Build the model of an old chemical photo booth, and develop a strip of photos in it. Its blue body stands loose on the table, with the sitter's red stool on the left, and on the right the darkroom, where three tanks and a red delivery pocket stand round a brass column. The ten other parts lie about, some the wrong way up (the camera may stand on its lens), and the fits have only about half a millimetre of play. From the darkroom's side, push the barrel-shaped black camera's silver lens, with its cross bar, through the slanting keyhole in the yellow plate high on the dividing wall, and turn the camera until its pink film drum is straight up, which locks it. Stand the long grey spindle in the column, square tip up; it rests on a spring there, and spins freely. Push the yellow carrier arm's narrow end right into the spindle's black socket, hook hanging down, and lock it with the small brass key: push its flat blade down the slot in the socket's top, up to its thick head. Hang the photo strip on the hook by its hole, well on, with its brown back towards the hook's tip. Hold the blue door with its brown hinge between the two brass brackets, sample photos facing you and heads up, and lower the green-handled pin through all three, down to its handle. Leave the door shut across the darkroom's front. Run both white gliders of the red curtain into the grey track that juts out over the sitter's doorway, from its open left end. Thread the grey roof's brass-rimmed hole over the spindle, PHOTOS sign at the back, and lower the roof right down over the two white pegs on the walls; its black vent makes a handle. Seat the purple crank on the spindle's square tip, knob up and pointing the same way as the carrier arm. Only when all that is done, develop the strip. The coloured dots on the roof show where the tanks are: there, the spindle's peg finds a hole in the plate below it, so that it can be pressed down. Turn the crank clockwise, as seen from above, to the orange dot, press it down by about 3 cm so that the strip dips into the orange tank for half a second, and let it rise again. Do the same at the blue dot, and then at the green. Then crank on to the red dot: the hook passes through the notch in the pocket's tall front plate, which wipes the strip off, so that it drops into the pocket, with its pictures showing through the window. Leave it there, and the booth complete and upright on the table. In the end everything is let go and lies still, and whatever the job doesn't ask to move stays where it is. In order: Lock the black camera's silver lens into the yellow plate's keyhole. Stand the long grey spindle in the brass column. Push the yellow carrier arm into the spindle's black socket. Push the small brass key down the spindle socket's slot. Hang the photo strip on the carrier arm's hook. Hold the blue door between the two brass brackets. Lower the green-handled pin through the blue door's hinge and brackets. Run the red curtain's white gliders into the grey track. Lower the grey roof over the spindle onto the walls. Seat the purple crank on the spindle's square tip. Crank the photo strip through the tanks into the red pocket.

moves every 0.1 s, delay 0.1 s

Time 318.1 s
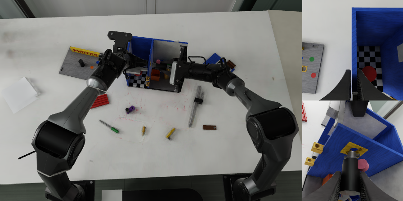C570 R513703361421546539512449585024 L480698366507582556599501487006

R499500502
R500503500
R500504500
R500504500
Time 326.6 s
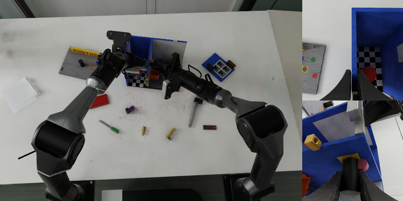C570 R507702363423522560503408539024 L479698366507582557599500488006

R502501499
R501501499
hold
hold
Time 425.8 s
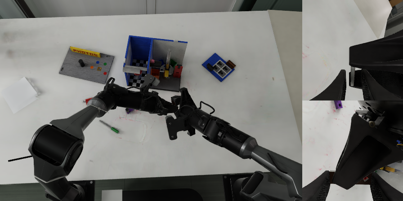C570 R524699321461573557478433571052 L524700318589546499537427443019

L500501503
L500501503
L500501503
L500501502
hold
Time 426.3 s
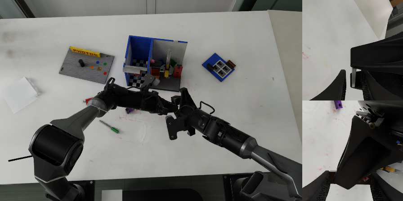C570 R524699321461573557478433571052 L524700318589546500538427443019

hold
hold
hold
L500500500500500500482
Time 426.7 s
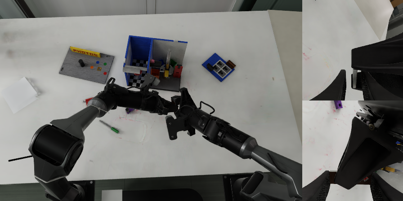C570 R524699321461573557478433571052 L524700318589546501538428442019

L500500500500500500482
L500500500500500500494
hold
hold
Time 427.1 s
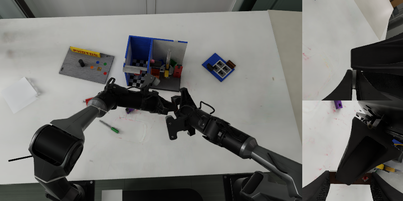C570 R524699321461573557478433571052 L524700318589546501538428442003

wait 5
R499500500500500500514
R500500500500500500511
R500500500500500500509
hold
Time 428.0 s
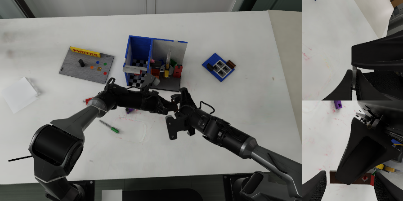C570 R524699321461573557478433571062 L524700319589546501538428442003

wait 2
R502499498
R504497496499501500500
R505496494
R506497493
R509497491498501497500
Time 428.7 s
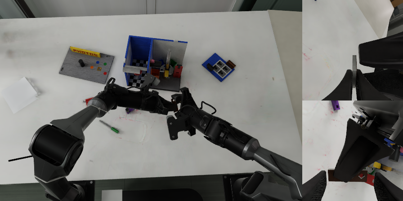C570 R524697320460572557479432570062 L524700319589546501538428442003

R511496488497501496500
R511490489498502500500
R510483490499503504500
R514485497498509508500
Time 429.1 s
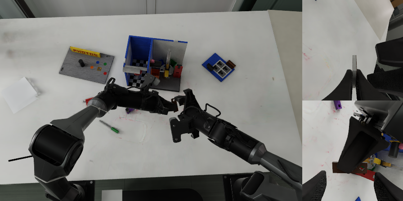C570 R527694318460572557480433571062 L524700319589546501538428442003

R520490502495515510500
R526491502494518512500
R529489498494519513500
R528489495494518514500
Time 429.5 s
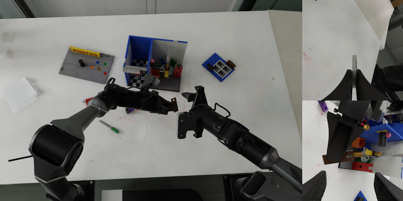C570 R531687318459568561499433574062 L524700319589546501538428442003

R528490495494518514500
R527492496494518515500 L502507511503495504498
R526493496494517515500 L505514522505490508498
R525494496494517515500 L510518533509485512498
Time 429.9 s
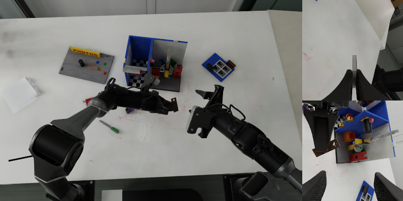C570 R539680318459562567526438574062 L524701320588548503540429442003

R525495496494517515500 L513519539511482514498
R524495495495517516500 L514516540513481514498
R524495495495517516500 L514513539514480513498
R524496494495516517500 L513508537514480511498
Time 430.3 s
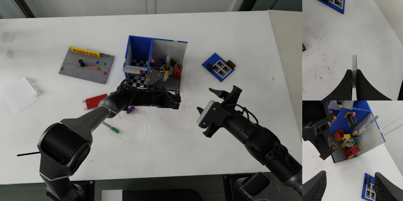C570 R546676317460557572550447569062 L528707330578559523560443443003

R523496494495516517500 L512505535514480510498
R522496492496515517500 L510499533515480509498
R521496492496515517500 L509496530515480509498
R521496492496515518500 L506491528516480509498
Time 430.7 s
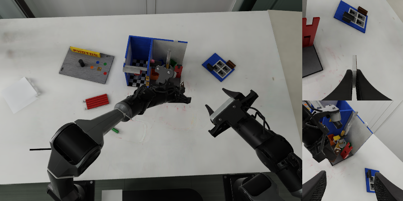C570 R553671316462550578570461560062 L533709340564562546576459450003

R521497491496515518500 L504488525517479508498
R520498491496514518500 L499495523516479508498
R519499491496514518500 L496501522515480508498
R518499490497513518500 L489510522514480511498
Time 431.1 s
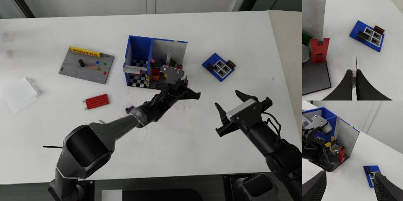C570 R559667314465544583586479547062 L535708346546559566589473462003

R518499490498513518500 L484516521513479512498
R516501491498511514500 L482518517512480511498
R513501492498509511500 L482517514511482510498
R508505495498506506500 L488508509508488507498
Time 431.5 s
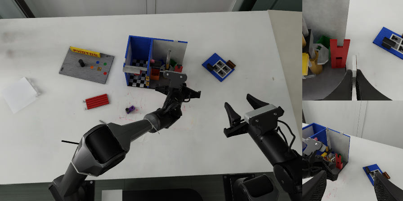C570 R565663311469536588594496535062 L531715351524555580597489478003

R505508497497503503500 L491503507507491505498
R502510499497501500500 L493501505507492504498
R501509499497500498500 L493500504507493504498
R502509499497500498500 L492500504507493504498
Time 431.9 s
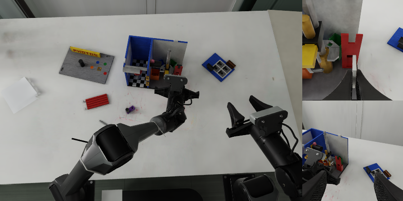C570 R566662310470534589595501531062 L529719352513552584599496487003

R502509499497500498500 L492498504506495503498
R501508500 L492498504506497502498
R500505500 L492496503505498502498
R500503500 L490497503504498502498
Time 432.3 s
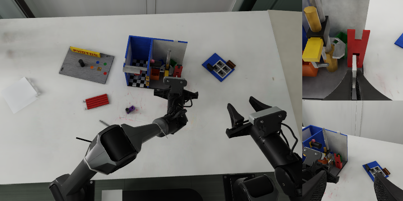C570 R566664310471536588595500531062 L527721353509550586600498491003

L488497503503498502498
L487497504503498502498
L487495504503499502498
L490493504504499501498
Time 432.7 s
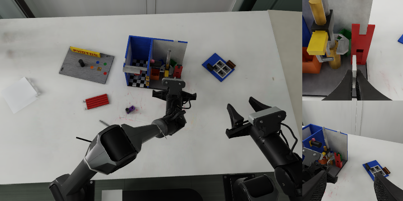C570 R566664310471537588595500531062 L526722352508550586600499491003

L492491505504499501498
L494490505504499501498
L494490505504499501498
L494490505504499501498
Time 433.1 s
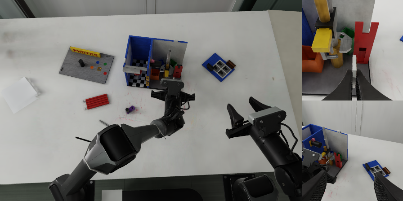C570 R566664310471537588595500531062 L525723352508550586600499491003

L494490505504499501498
L495491505503499501498
L496494503
L498498501
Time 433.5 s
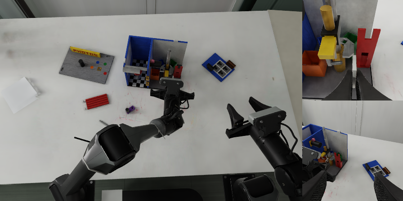C570 R566664310471537588595500531062 L524721353507548588600500492003

hold
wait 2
L499500500
L498500500
L497500501
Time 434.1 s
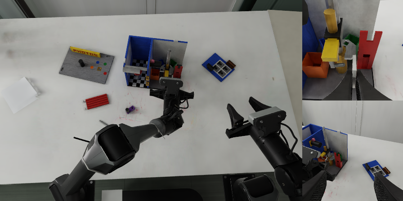C570 R566664310471537588595500531062 L523720353507547588600501492003

L496500502
L497500501
hold
hold
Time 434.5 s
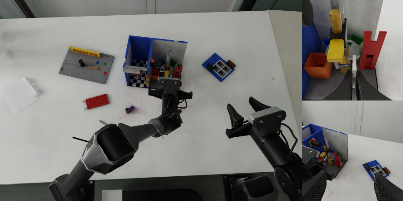C570 R566664310471537588595500531062 L522720353506547588600502492003

hold
hold
hold
hold
hold
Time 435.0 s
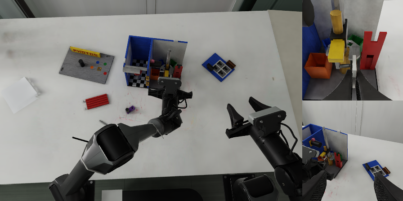C570 R566664310471537588595500531062 L522720353506547588600501492003

L500500500
L499501500
L498501500
L498501500
L498501500
L498501500
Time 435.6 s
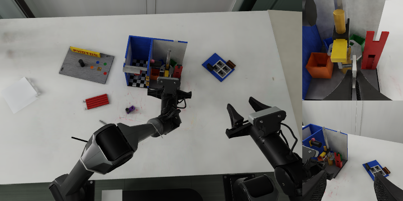C570 R566664310471537588595500531062 L521720353506547588600501492003

L498501500
L497501501
L497501501
L497501501
